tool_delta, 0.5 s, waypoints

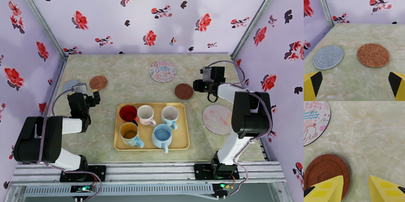R 274 794 573, -22 74 63, 98 17 14, 35. L -346 760 494, -22 35 91, 97 7 21, 93. Camera 854, 1 86 51, 100 -1 0

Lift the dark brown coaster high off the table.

R493484517512483497494
